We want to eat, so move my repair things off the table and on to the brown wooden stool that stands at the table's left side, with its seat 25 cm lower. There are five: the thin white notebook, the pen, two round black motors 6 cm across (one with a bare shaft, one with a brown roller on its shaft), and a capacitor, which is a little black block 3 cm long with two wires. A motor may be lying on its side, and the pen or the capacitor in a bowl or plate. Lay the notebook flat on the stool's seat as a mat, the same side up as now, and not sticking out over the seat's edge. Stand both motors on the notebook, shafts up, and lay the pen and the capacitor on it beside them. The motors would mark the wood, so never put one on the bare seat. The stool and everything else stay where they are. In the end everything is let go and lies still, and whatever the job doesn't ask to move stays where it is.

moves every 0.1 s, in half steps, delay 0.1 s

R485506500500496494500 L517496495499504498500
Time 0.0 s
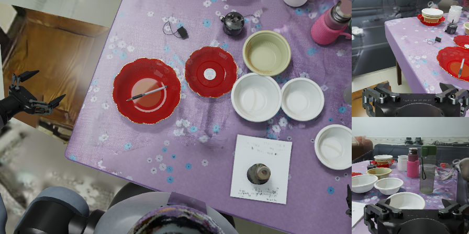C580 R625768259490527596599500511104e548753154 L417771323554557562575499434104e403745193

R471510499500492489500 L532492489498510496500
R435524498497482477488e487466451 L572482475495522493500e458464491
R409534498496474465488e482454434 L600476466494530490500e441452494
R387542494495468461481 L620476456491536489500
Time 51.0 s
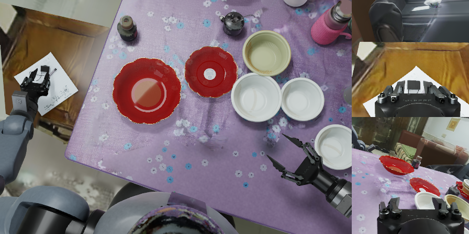C580 R563766280431534563553464577068e603718146 L379849357503556583599511488039e383739234

L581406514509536490509
L586402519511540489514
L583400518511538489509e474460500
L582400516510538487512e479468502
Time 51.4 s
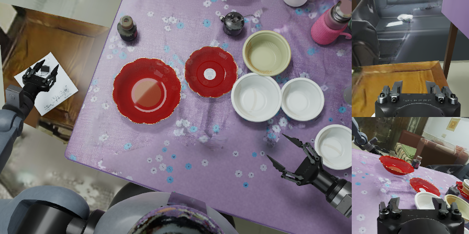C580 R563766280431534563553464577068e603718146 L395830358527551582593506465052e374728232

L582400516510538487508
L577398519511538489512
L580400517511538489509
L579398520511538489512
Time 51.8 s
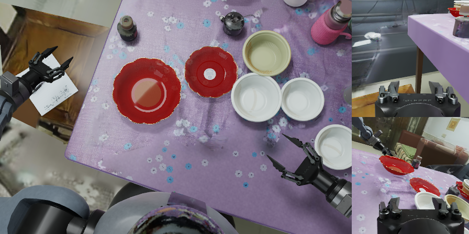C580 R563766280431534563553464577068e603718146 L412810360554542573580501440065e370721235

L580396521511538489508
L582406516510536492512e504502531
L587422508508536493508e510512530
L591446500503530497511
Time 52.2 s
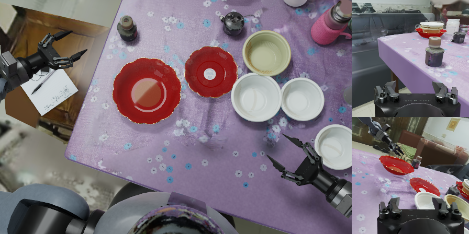C580 R563766280430534563553464577068e603718146 L429791362575534557561501420079e369719242

L590468494501526502507
L572484486499520503507
L550492490498512501500
L524498495
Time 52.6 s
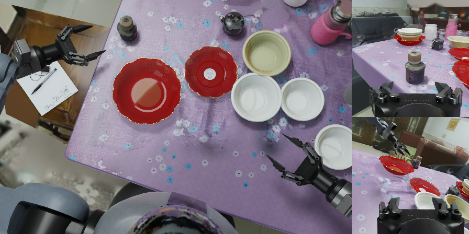C580 R563766280430534563553464577068e603718146 L445785360583534545547501412089e371720247

L510498498
hold
hold
L514506507
L526512517
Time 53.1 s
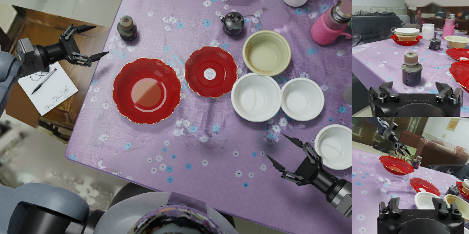C580 R563766280430534563553464577068e603718146 L447785360583534543546501411090e372721248

L548520532
L563526543
L561522540
L550518534
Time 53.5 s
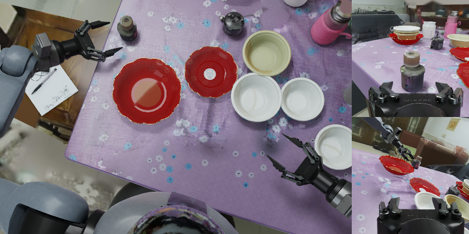C580 R563766280430534563553464577068e603718146 L458790366584534543545501411090e377729253

L534514525
L526510517
L513506512
L507504508
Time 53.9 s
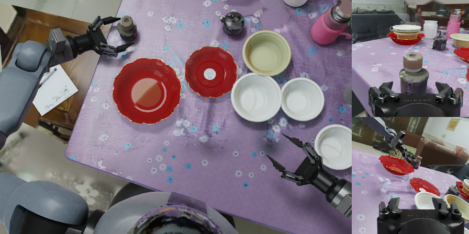C580 R563766280430534563553464577068e603718146 L465793370584534543545501411090e382733256

L502504504500498500460
L501502502500498500460
L500502500500500500460
L500500500500500500460
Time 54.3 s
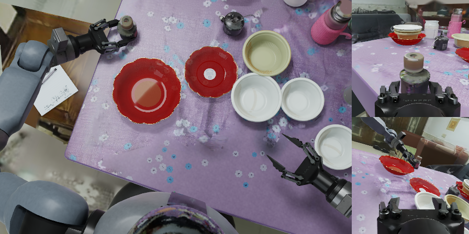C580 R563766280430534563553464577068e603718146 L466793371583534544546501411059e383734257

L500500500500500500460
L500500500500500500460
L500500500500500500460
L500484500
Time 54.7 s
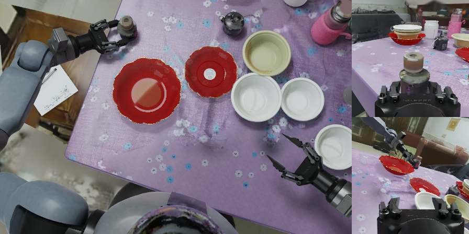C580 R563766280430534563553464577068e603718146 L466793371583534544546501411058e383734257

L500468500
L499428503
L499396509e473472487
L503406507e480480489
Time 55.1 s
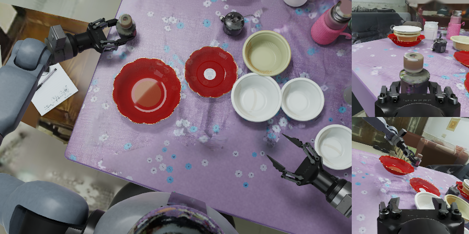C580 R563766280430534563553464577068e603718146 L465786370583536543546500411058e380731256

L507432501
L504466500
L500480504
L500488504
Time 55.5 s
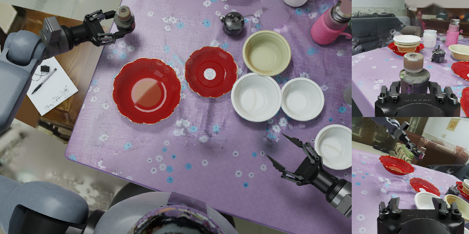C580 R563766280430534563553464577068e603718146 L466776370583535543546501411058e377728254

L500488504
L500488506
L500488506
L500488504
L500488504
L500488504
L500488506
L499488507
L500490504
L500490504
L500490504
L500490504
L500490504
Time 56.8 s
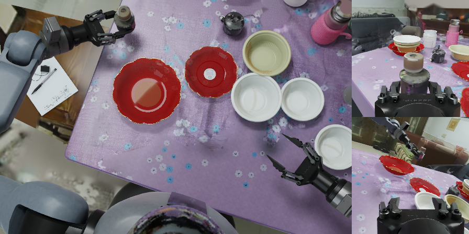C580 R563766280430534563553464577068e603718146 L466776370583535543546500411058e377728254

L500492504
L501496502
hold
hold
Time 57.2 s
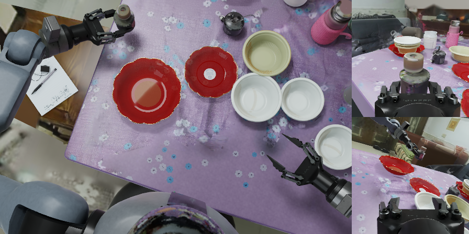C580 R563766280430534563553464577068e603718146 L466775371583534543546501411058e377728254

hold
L484502498500496500490
L468508496500492500490
L430524487501482502490
L401532480500476500490
L384550469498472501490
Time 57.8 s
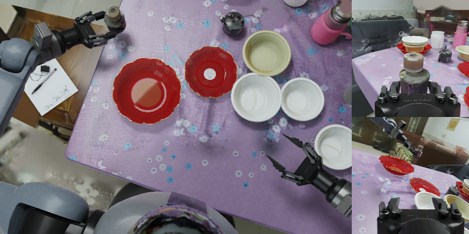C580 R563766280430534563553464577068e603718146 L456777370579533552554502416058e374725248

L381556468498468501490
L387568462498468501490e498510416
L395574459498468501490e512524417
L398586455498466501490
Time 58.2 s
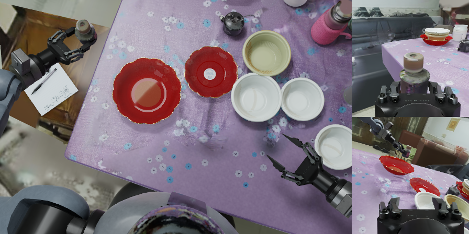C580 R563766280430534563553464577068e603718146 L433788364565534568572502430058e371724233

L403590453498468501490
L411598450498468501490
L413600451498468501490
L417602450498468501490
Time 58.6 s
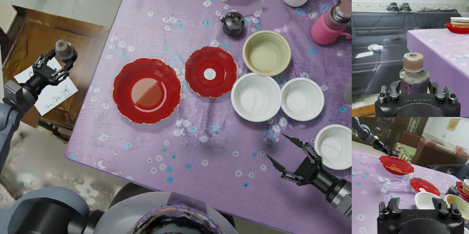C580 R563766280430534563553464577068e603718146 L413806356548533581586502449058e376730220

L416606448498468501490e550550458
L432610454497470499490e560560471
L442608468498470501490
L465614482498472501490
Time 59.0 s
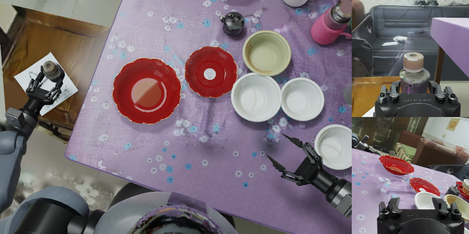C580 R563766280430534563553464577068e603718146 L398826347528534590595501469058e387740214

L485626489498474501490
L499608492498482501490
L498584494497490499490e561550540
L495556498e545534531
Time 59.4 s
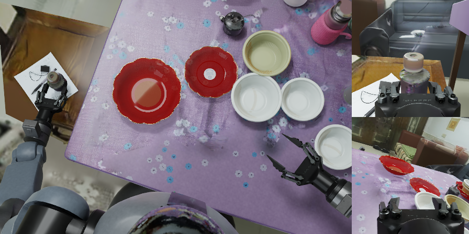C580 R563766280430534563553464577068e603718146 L396847346514534593599501484058e399752219

L495542498498496501490
L495526498
L501518497
L505512496
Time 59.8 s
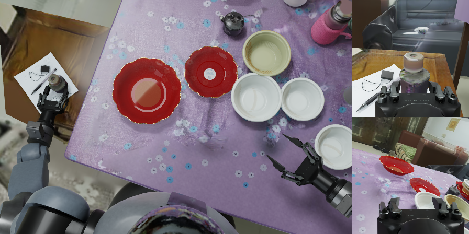C580 R563766280430534563553464577068e603718146 L394853346512534593599501487058e405757224

L507508497
L506504498
L508502499
L507502497
L506504498
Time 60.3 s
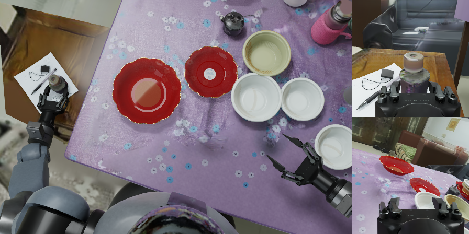C580 R563766280430534563553464577068e603718146 L394854346512534593599501487058e406757224

L505506496
L506504498
L506502500
L508502499
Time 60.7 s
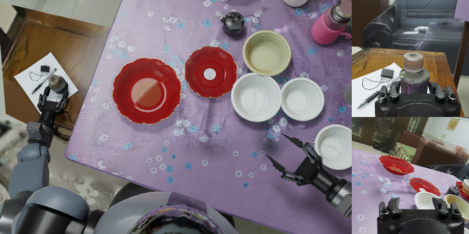C580 R563766280430534563553464577068e603718146 L394854346512534593599501487058e406757225

L506502498
L506502498
L506504498
L506504498
L506504498
L507504497
L507504497
L506502498
L504502498
L504502498
L504502498
L504502498
L504502498
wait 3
L502502499
L500504500
L500504500500500500521
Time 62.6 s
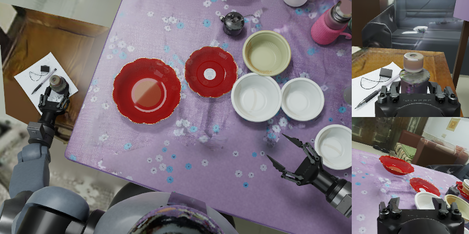C580 R563766280430534563553464577068e603718146 L395855346512534593599501486058e406757225

L500504500500500500521
L499504498500500500518
L500506494497500499506
L500508494
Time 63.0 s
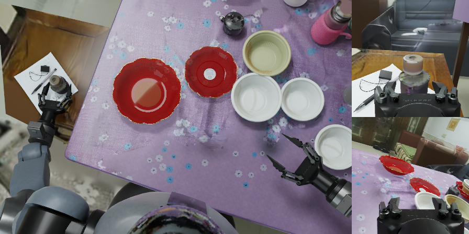C580 R563766280430534563553464577068e603718146 L395854347513533594599502486077e406757226

L500508494
L497508493
L494496479
L491486463
L491466452
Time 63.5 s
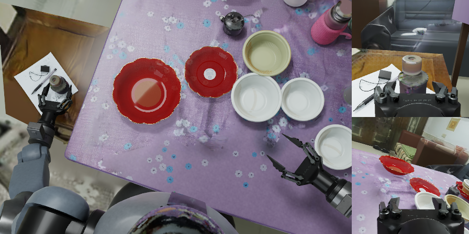C580 R563766280430534563553464577068e603718146 L395853345513533593599501486077e405756222

L498446453e487472410
L517424478498512496500e477466427
L533414502497522493500
L542396528497530493500
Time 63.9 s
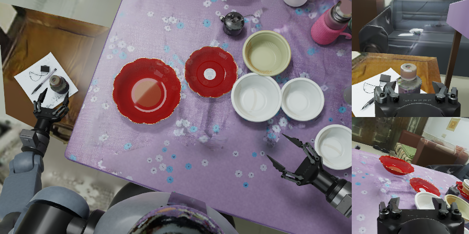C580 R563766280430534563553464577068e603718146 L397842338518535592598499481077e400750209

L552388533496534491500
L557386535496536491500
L556388536494534491500
L559392534494534490500e458468530
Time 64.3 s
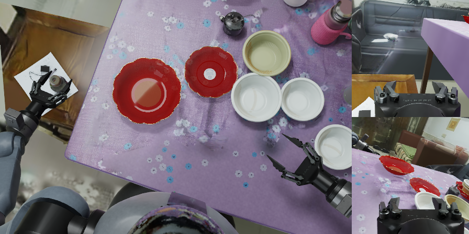C580 R563766280430534563553464577068e603718146 L407819345542535584590492458077e388740210

L563394533495536489500e465474540
L569402537495536489505
L575406541494538491505
L592422536495538493505
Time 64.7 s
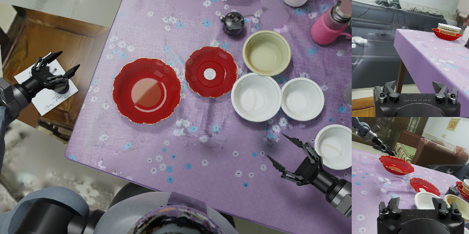C580 R563766280430534563553464577068e603718146 L421798352565533568575483436079e380734219

L600436533498534496500
L612454530501530502500
L616464531503528507500
L625476525504528509500e523522566
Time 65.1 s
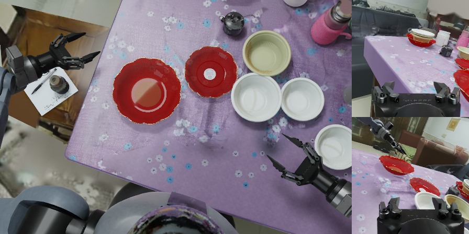C580 R563766280430534563553464577068e603718146 L442785359580533551558483420083e378733235

L626486524504526509500e534530568
L630494523505524507500
L628500522505524507500
L627504520503522507500
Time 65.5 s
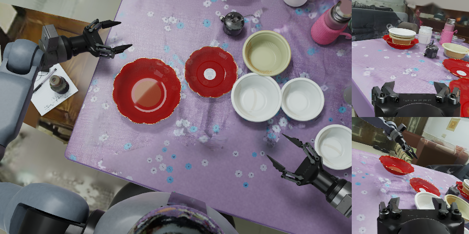C580 R563766280430534563553464577068e603718146 L468782363586536537543490410083e384738250

L626504522504522509500
L626504522504524509505
L624504523503524507505
L624506523503522507505e587518581
